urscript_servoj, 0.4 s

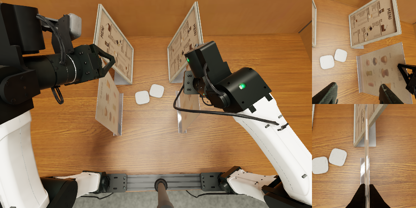R joints 32 87 95 -67 16 28, 329 -100 296, 57 3 -82, 1 -100 -3, 3. L joints -6 88 128 -87 25 -19, 306 154 433, 57 -48 -67, -11 -85 52, 44. Camera 67 29 793, 34 0 -94, -1 -100 0
servoj([0.5531, 1.5189, 1.6555, -1.1715, 0.2824, 0.4814]) # right
rq_move(246) # right
servoj([-0.0990, 1.5425, 2.2386, -1.5238, 0.4309, -0.3364]) # left
rq_move(134) # left

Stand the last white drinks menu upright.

servoj([0.5586, 1.5151, 1.6449, -1.1688, 0.3087, 0.4716]) # right
rq_move(255) # right
rq_move(131) # left
